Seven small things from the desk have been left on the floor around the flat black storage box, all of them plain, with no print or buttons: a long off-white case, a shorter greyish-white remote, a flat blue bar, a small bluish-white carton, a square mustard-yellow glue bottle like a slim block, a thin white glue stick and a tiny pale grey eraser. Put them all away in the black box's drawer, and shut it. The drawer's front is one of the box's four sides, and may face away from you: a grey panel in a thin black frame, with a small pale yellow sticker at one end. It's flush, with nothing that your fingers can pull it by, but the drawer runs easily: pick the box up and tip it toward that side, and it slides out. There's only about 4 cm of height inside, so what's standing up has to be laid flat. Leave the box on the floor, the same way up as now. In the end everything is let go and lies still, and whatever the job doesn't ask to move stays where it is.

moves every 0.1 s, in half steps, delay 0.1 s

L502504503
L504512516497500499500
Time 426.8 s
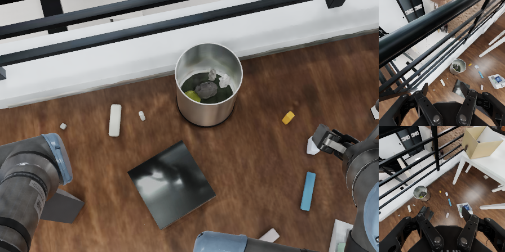C574 R561657286524588541586499450088 L413659370524589540586500449088

L513528534492500498500
L524550558486500496500
L540576578481500495500
L558604598475502496500
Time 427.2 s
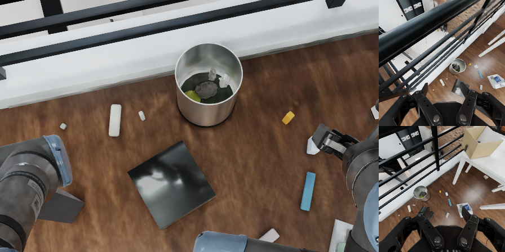C574 R561657286524588541586499450088 L414662374525589537586498449088

L581634610470502496500
L608668616467502498500
L633702613463502500500
L612666583471500502500
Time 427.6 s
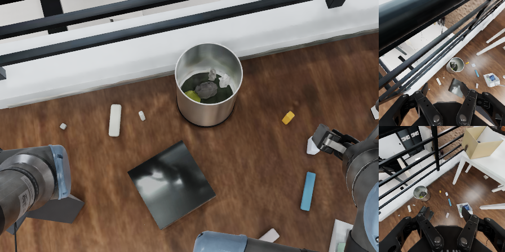C574 R561657286524588541586499450088 L423677386526593526586490450088

L632692570471500505500
L654722552468500509500
L626682536474500508500
L650720520474500510500
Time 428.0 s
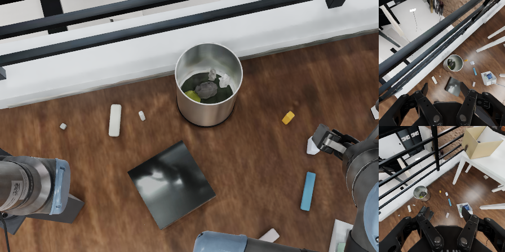C574 R561657286524588541586499450088 L439700396525596514586485451088

L612666507482500508500
L636708489477502513500
L657752461475502517500
L630710461480502514500
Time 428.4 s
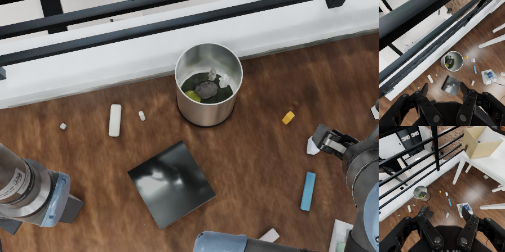C574 R561657286524588541586499450088 L457727397520598503587483453088

L641746433479502519500
L603682443485500513500
L613718415485502518500
L615748386484502521500
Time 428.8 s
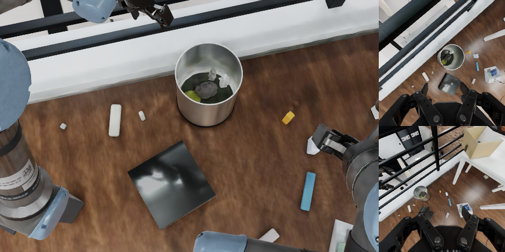C574 R561657286524588541586499450088 L472754390514599495587485453088

L591704402488502519500
L589726378489502520500
L578730359490502522500
L559682386491502517500
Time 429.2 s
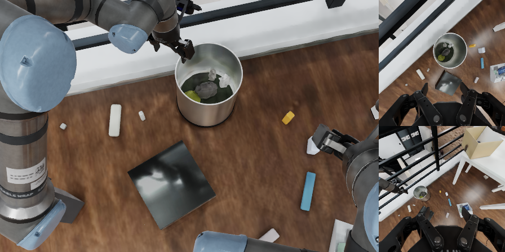C574 R561657286524588541586499450088 L484781377505599489588490453088

L550688370492502518500
L538680368494502517500
L529674369495502519500
L518654379496502516500
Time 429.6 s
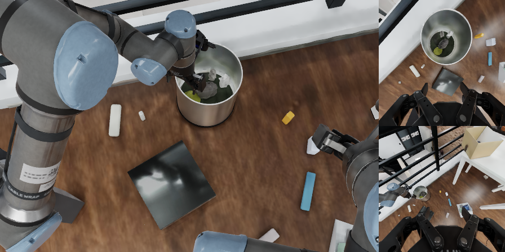C574 R561657286524588541586499450088 L490803361498599486588495453088

L511616406498502513500
L506576437498500508500
L503544464
L501524481
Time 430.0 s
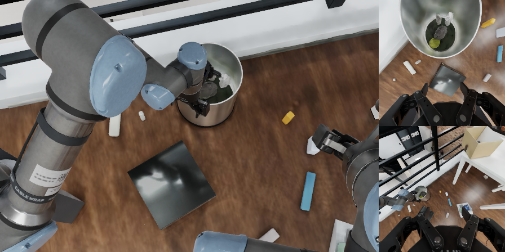C574 R561657286524588541586499450088 L491816351493598484588499453088

L501512493
L501506497
hold
hold
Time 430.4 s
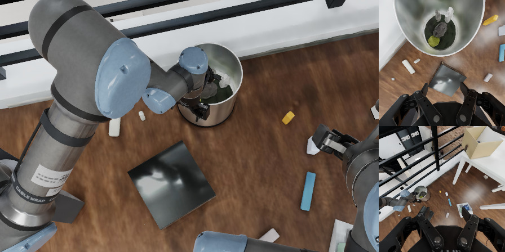C574 R561657286524588541586499450088 L491818349492598484588499453088

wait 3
L497510502500496500500
L484544504500482500500
L467592507499464498500
L444646507497440499500
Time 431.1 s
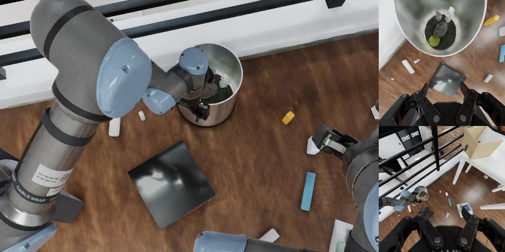C574 R561657286524588541586499450088 L490821350493598484590499456088

L418694498495418499500
L395728482493402499500
L413684481495420499500
L400688462493412499500
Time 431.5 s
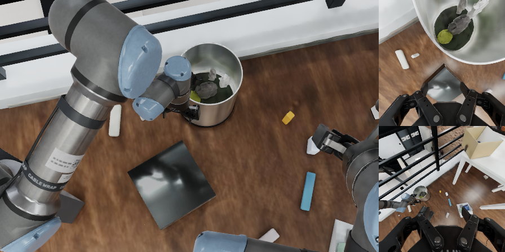C574 R561657286524588541586499450088 L483840350498598481599498483088

L394684443491408500500
L387686426490402499500
L387674415488404500500
L400646414488414500500
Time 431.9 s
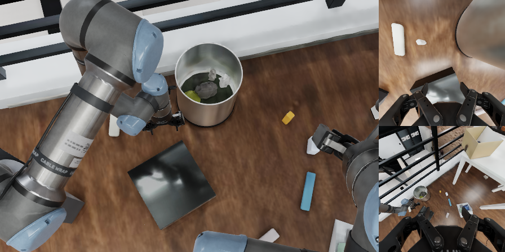C574 R561657286524588541586499450088 L469866344507597479597498526088

L423606426490434499500
L449568446493456499500
L470538467496474500500
L485518481497486499500
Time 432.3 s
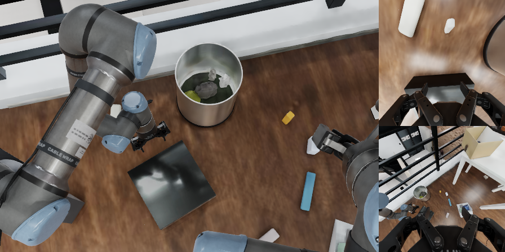C574 R561657286524588541586499450088 L460878336513597478587499550088

L492508491498494501500
L496504493
L498502497
hold
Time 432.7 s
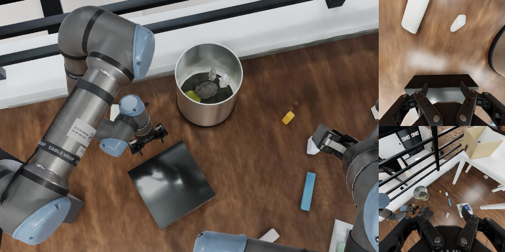C574 R561657286524588541586499450088 L459879335514597478585500552088

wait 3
R500504504
R499512519500504504500
R498528540500508509500
R493550568501514513500
R489576594502520520500
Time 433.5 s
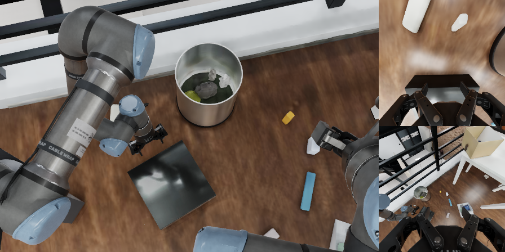C574 R561658288524588540586501449088 L459880335513597478585500552088

R484602617500526525500
R479630636501532530500
R471656650499538535500
R464684659498544540500
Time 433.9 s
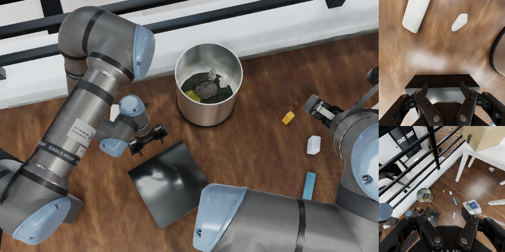C574 R559672303518591538578510439088 L459880335513597478585500552088

R454712657497548543500
R462670619496538534500
R455690611495542535500
R447710601491546537500
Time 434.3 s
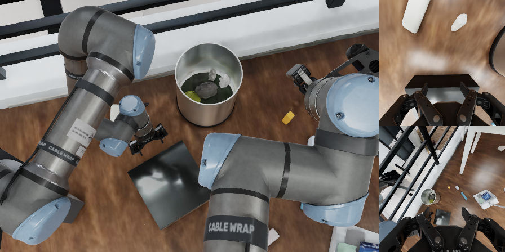C574 R555694321510593535563521426088 L459879335513597478585500552088

R436744598489554541500
R446698575491544533500
R438718561488548535500
R430734542487552537500
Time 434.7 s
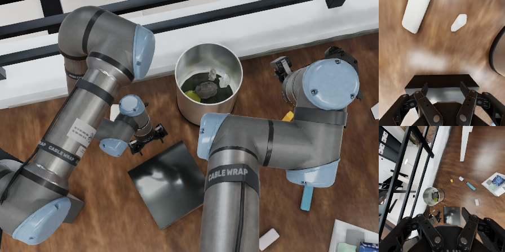C574 R549717331503595531546526415088 L459879335513597478585500552088

R418762526482560540500
R433710515484548532500
R428720495482552533500
R423724475479554532500
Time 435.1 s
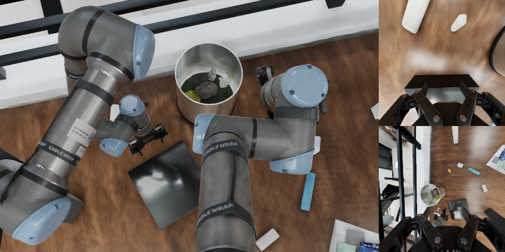C574 R540748336493597524520525405088 L459879335513597478585500552088

R416740454476560534500
R431690456481548527500
R429688439476550527500
R429682423476552527500
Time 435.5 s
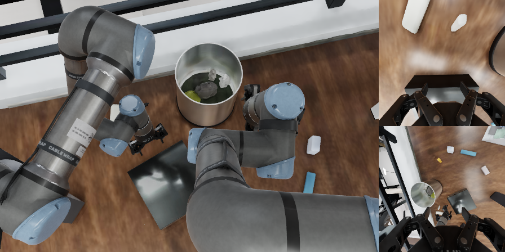C574 R531773331485597518495518402088 L459879335513597478585500552088

R425686405472556528500
R423682390469558527500
R425668381468558525500
R431648378469554522500
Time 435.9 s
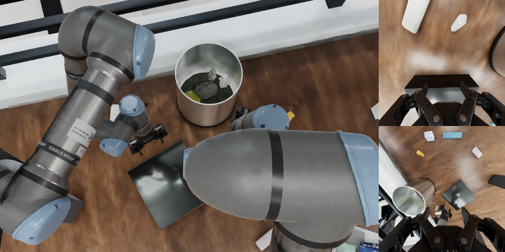C574 R523793322479597512474507404088 L459879335513597478585500552088

R440626382472550520500
R448604392475542517500
R457584405477536513500
R467564422483528510500
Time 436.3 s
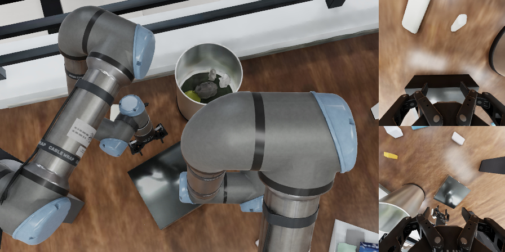C574 R515809308472596506454492411088 L459879335513597478585500552088

R476544442486520508500
R485528462491514505500
R492514477495508503500
R495508487
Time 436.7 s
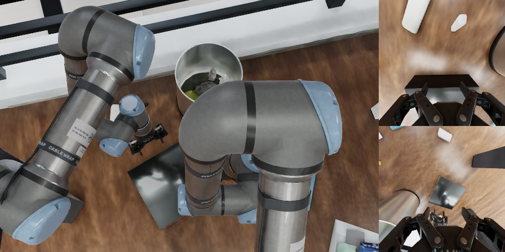C574 R512815301469595503446486417088 L459879335513597478585500552088

R496504493
R498502497
hold
hold
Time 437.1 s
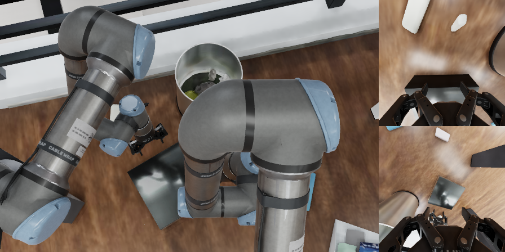C574 R512816300469595503445485418088 L459879335513597478585500552088

R496508498498502501500
R490532494497506502500
R480566489490514503500
R468608479485522506500
R458646462480530509500
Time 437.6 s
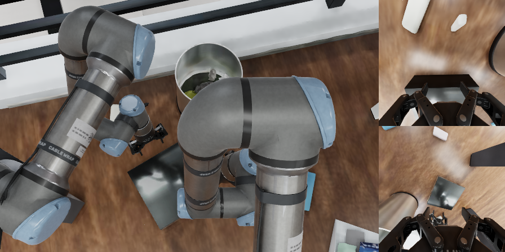C574 R511819299468595502443483419088 L459879335513597478585500552088

R449678439474536510500
R446698413471542510500
R447704387468544509500
R452698371468542509500
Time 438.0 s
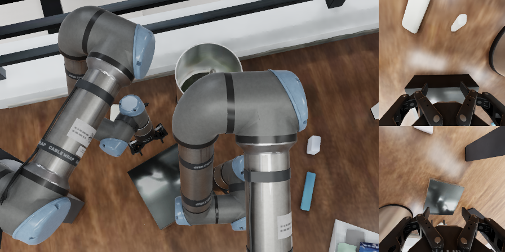C574 R505839292465593497434473431088 L459879335513597478585500552088

R460678362470540508500
R470648370473534506500
R479610395480524505500
R487570429488516502500
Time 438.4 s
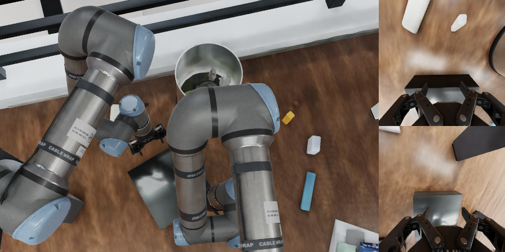C574 R500861277461591491424462447088 L459879335513597478585500552088

R492540458494508501500
R495520480
R498510492
R499506498
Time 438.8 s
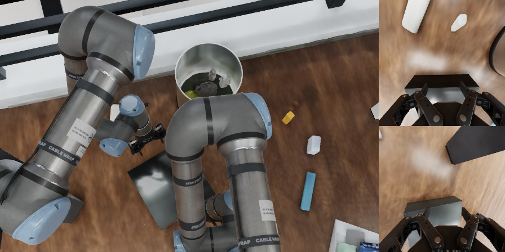C574 R499867270459591490422460452088 L459879335513597478585500552088

hold
hold
hold
hold
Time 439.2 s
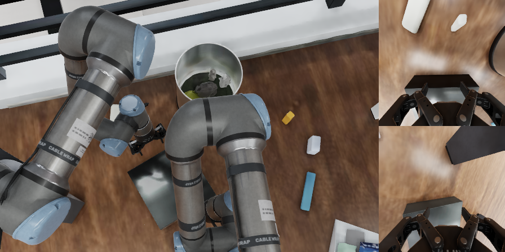C574 R498868269459591490422460452088 L459879335513597478585500552088

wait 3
R500506500500500500460 L501506497500500500460
R499512503500500500460 L501512497500500500460
R499520503500500500460 L501518495500500500460
R499526503 L502524496
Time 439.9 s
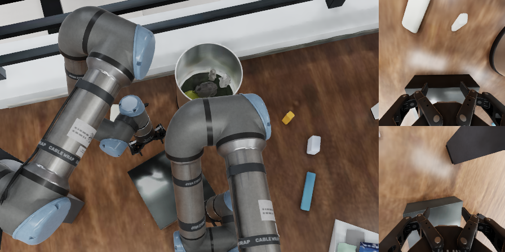C574 R498869270459591490422460452082 L459880335513597478585500552084

R498528501498500501460 L504526495502500499460
R498530501498500501460 L505526497502500499460
R498530501498500501460 L505528497502500499460
R501530502500500500460 L505528497500500500460
